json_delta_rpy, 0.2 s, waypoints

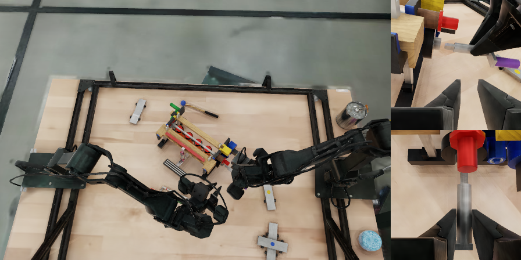R -3 -119 83, 28 39 -88, 81 -59 -1, 12. L -56 -50 89, 66 -64 -38, -61 -76 22, 15. Camera -305 29 1070, 42 0 -91, 3 -100 2

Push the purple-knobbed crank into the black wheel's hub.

{"right": {"position": {"x": -0.2, "y": 0.6, "z": 0.9}, "rotation": {"roll": 1.0, "pitch": -0.6, "yaw": -0.1}, "grip": 0.00}, "left": {"position": {"x": 0.0, "y": 0.1, "z": -0.1}, "grip": 0.18}}
